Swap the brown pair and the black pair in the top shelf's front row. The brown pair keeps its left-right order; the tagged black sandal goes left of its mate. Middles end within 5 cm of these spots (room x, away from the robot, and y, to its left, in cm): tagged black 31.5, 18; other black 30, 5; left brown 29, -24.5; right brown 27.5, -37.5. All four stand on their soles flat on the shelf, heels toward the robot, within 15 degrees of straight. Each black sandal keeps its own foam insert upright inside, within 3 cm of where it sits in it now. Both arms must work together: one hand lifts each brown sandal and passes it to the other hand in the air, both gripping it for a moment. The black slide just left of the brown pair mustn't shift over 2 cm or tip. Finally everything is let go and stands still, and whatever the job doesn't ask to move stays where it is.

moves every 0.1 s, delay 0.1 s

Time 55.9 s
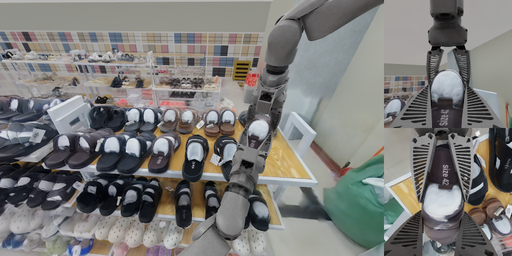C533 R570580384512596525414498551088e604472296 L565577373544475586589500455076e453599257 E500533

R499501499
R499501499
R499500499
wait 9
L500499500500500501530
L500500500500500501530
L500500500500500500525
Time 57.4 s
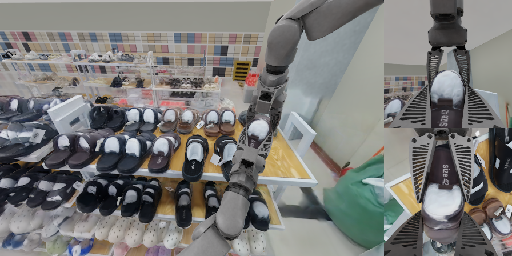C533 R569580384512596525414498551088e604472296 L565576373544475587589500455090e453599257 E500533

L501503500500500500505
L501502500
hold
hold
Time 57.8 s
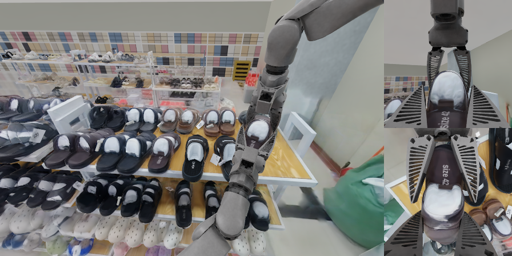C533 R569580384512596524414498551088e604472296 L565577373543475587589500455105e452599256 E500533

L494498490
L488497479
L480499474
L476501474
L483502483
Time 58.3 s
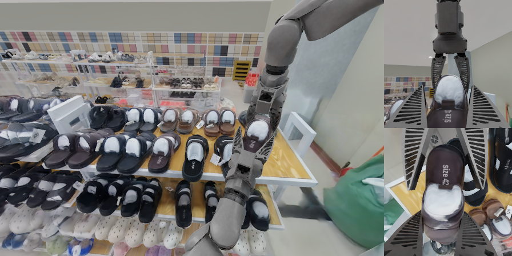C533 R569580384512596524414498551088e604472296 L559574366543474586589499455105e447599250 E500533

L479504494
L469503500
L464504500
L479503498
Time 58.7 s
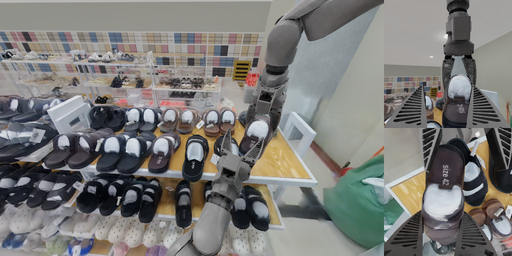C533 R569580384512596524414498551088e604472296 L550575364543475587590500456105e439599245 E500533

L479504500499500501500
L470504502498499500500
L465506502498499501500e479494484
L478505500
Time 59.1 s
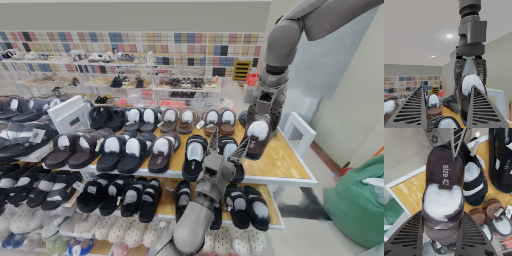C533 R569580384512596524414498551088e604472296 L537575365542476587590501457105e430597241 E500533

L478507500497499500500
L469508502496497501500
L466510502495497502500
L478508500496498501500
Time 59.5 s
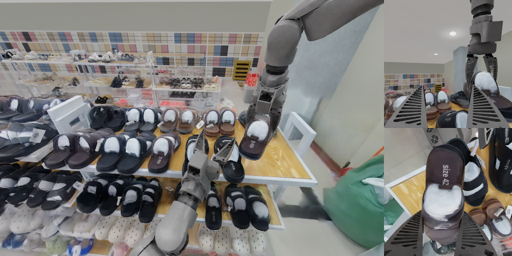C533 R569580384512596524414498551088e604472296 L525577366540480590591501460105e424595236 E500533

L478509499496498501500
L469510502495496501500
L466512501494495502500
L478509500495497501500
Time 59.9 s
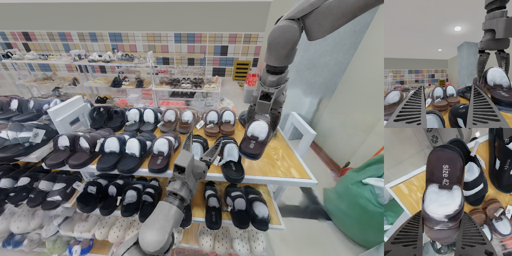C533 R569580384512596524414498551088e604472296 L515579367536484592593500463105e419592232 E500533

L478509500495497501500
L469511501495496502500
L466512501494495502500
L478510500495496501500e495494487
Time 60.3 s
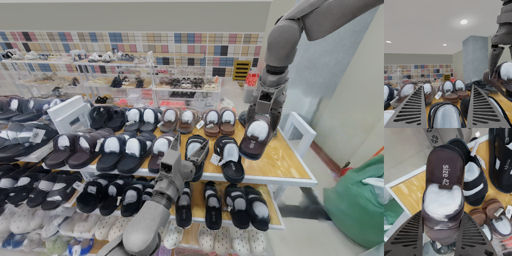C533 R569580384512596524414498551088e604472296 L502583369530492595595501470105e414588227 E500533

L478509500495497501500
L470510501494496501500
L468512500493495501500
L479510499495497500500
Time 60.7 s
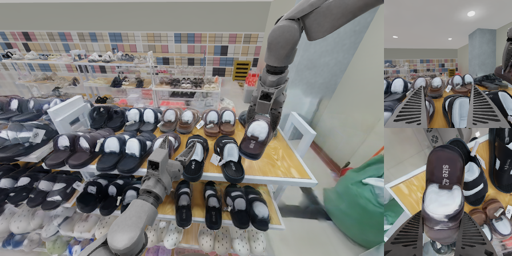C533 R569580384512596524414498551088e604472296 L490586370524500597597501476105e410585222 E500533

L478509500495497500500
L472510501494496501500
L473510501495496501500
L478509500496496500500
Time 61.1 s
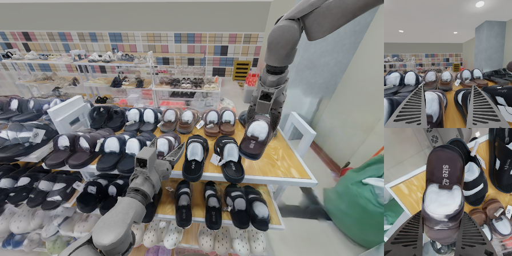C533 R569580384512596524414498551087e604472296 L479589371519506598598500481105e408582219 E500533

L488507499497498500500
L490505500497499500500
L488505500497498500500
L490505499
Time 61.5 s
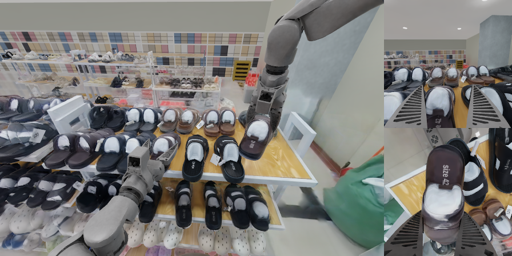C533 R569580384512596524414498551087e604472296 L473591371515510598599501485105e407580217 E500533

L492504500498499500500
L494504500
L495503500498499499500
L496503499e503501496
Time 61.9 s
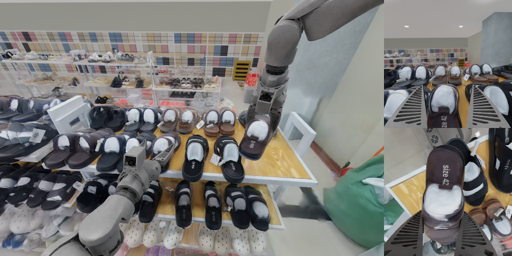C533 R569580384512596524414498551087e604472296 L469592372513512598599501486105e406580216 E500533

L495502499
L495503499499499500500
L496503500
L497502500
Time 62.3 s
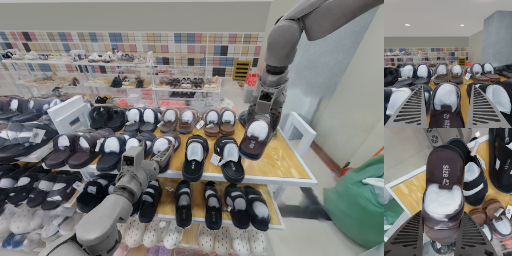C533 R569580384512596524414498551087e604472296 L467593372512514598599500487105e407580215 E500533

L498501500
hold
L500502499
L500502499
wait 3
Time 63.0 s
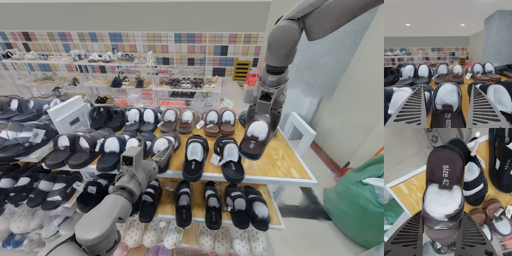C533 R569580384512596524414498551087e604472296 L467593372512514598599500488105e407580215 E500533

R505503500499498500490 L501502502
R510506500499496500490 L501503503
R512508498498496501490 L502502504
R512508498498496501490 L502501504
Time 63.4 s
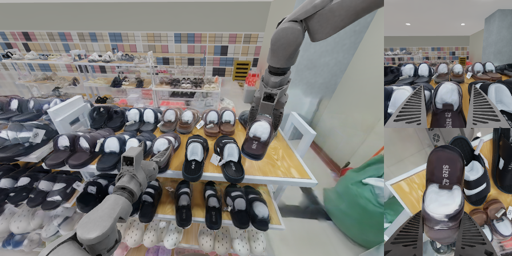C533 R571581385512596525413499549087e605473295 L466594372512514598599500488105e407580215 E500533

R513508499498496501490 L502501504
R512508498498497501490 L503502504
R508505498 L502500503
R508506498499497501490e511512498 L502500503
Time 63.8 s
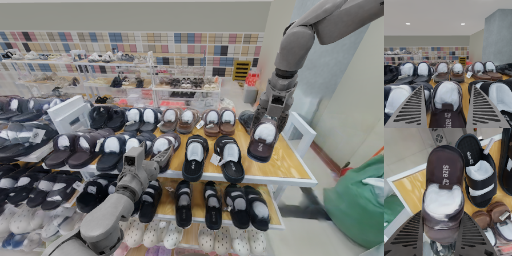C533 R577584385510597523410499544087e608476295 L467595374512514598599500488105e407581217 E500533

R511507498499496501490e513515498 L502501504
R512509497498496501490 L502501505
R507505498498497501490 L502499503
R507505498498498501490 L502500503
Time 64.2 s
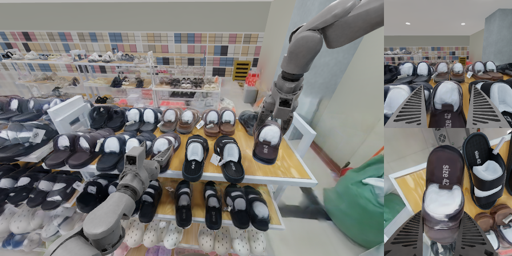C533 R581586385509597523408499540087e611480294 L467596375512514598599500488105e408582218 E500533

R510507498498497501490 L502501503500501500500
R513509498498496501490 L502501504
R509507497499497501490e508511499 L501501503
R508506497499498501490e507512499 L501501503
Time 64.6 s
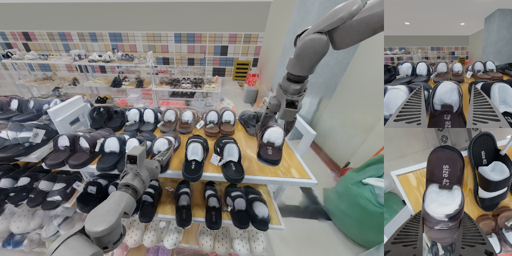C533 R584588385507597522407499536087e613482294 L467597376512514598599500487105e408582219 E500533

R509507497498497501490 L502502504
R512508498498496500490 L503503504
R507505499498497501490 L502501503
R507505498498497501490 L502500503
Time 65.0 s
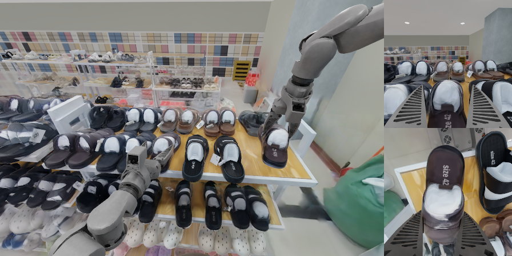C533 R589591385506598521405499532087e615486294 L467598378512515598599500487105e408583220 E500533

R510507499499496501490 L502501503
R511508498498496501490 L503502503
R507505497 L502500503
R507505498499497500490 L502500503
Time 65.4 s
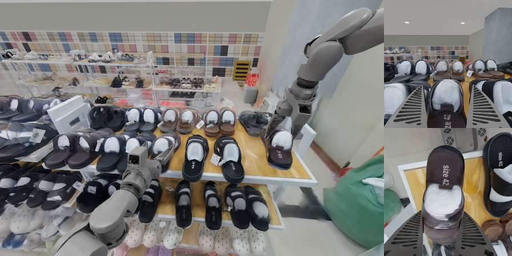C533 R593593385504598519404499528087e616488294 L468599379513515598599500487105e409584221 E500533

R509506499499496501490 L502501503
R511508498498496501490 L502502503
R507506498 L502500503
R507506497498498501490 L502500503
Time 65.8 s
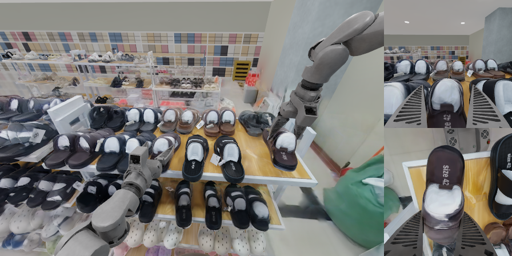C533 R597595386503598518403499523087e616491295 L468600380513515598599500487105e409584222 E500533

R509507498498497501490 L502502503
R512509498498496500490 L502502503
R506506497499497500490 L501500502
R506507497498498501490 L502501502
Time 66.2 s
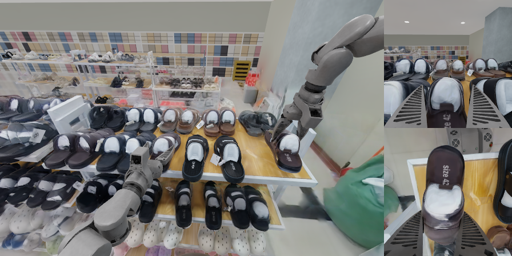C533 R601598386503598517402499519087e616493296 L468602381513515598599500487105e409585223 E500533

R507509498498497501490 L502502503
R509510497498497500490 L502502503
R506511497 L502503504
R505513497499498501490 L502504504500501500500
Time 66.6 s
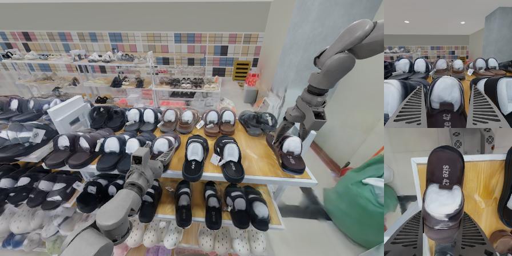C533 R604601386502599516401499515087e616496298 L468603382513515598599500487105e410585224 E500533

R503510497 L501502503
R500511497 L501502502
R499513498 L501504503
R499510499 L501503502
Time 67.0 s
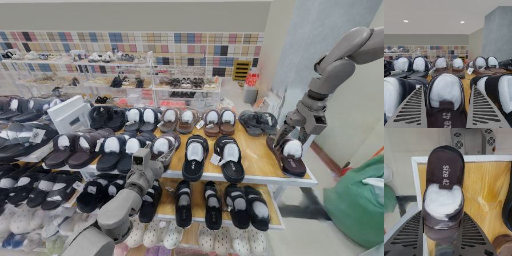C533 R606605386501599515401499514087e617498298 L468605383513515598599500487105e410586225 E500533

R499508499 L502503502
R499509500 L502504502
R499510500 L502505503
R499510500 L502505503
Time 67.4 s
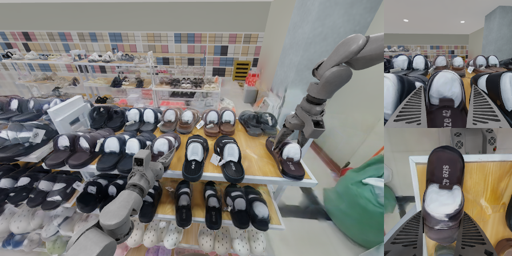C533 R606609385501599515401499514087e617499298 L469608384513515598599499487105e411586226 E500533

R499506500 L502502502
R499502500
R499501500500500500534 L502498500501500500460
R498501500500500500534 L502499500501500500460
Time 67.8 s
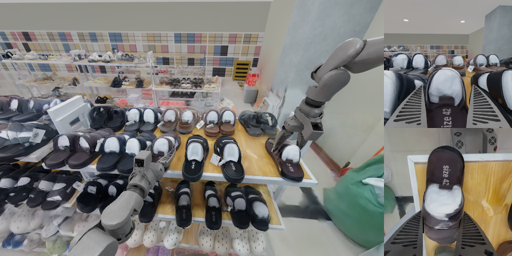C533 R606611385501599515401499514089e617500299 L469609384513515598599499487095e411587227 E500533

R498501500500500500529 L501500500500500500460
R499500499500500500506 L501499500500500500460
L500500500500500500460
L500500500500500500460
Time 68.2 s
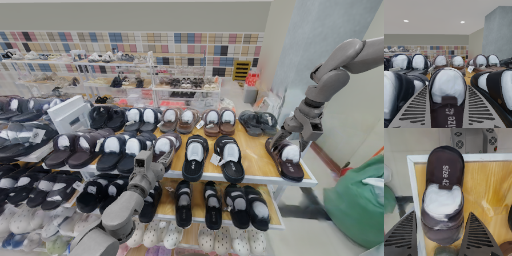C533 R606612385501599515401499514118e617500299 L469609384513515598599499487083e411587226 E500533

hold
R499489500 L499493494501500500490
R499477500 L498487488503500500490
R492463498500502501500 L496479486505500499490
R487454497501504500500 L496473487506500499490
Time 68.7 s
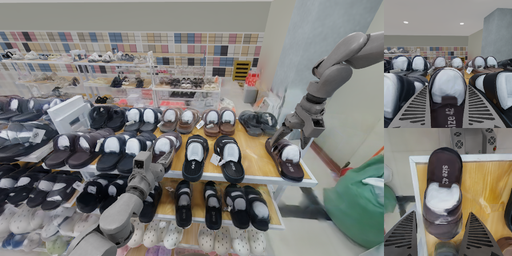C533 R605606386501599515401499515118e617498298 L469606381514513598599499486083e411586224 E500533

R476454494502506499500 L497469492506500499490
R466457494504508499500 L498468496505500500490
R463458496505509499500 L498467499505499500490
R463458496505509498500 L498469499504499499490
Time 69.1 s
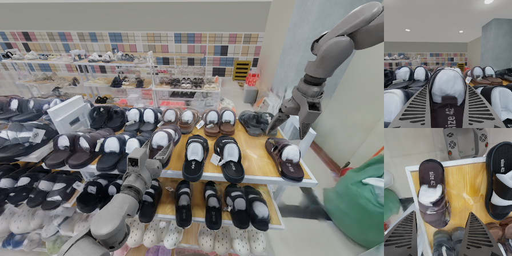C533 R594589383503598518403499525118e616487293 L469594378514505599599499486083e409584221 E500533

R463458495504510498500 L498469499504500499490
R463459494504510498500 L498468499505500499490
R463460495504509498500 L498469499505500499490
R462460495504509498500 L498469500504500499490
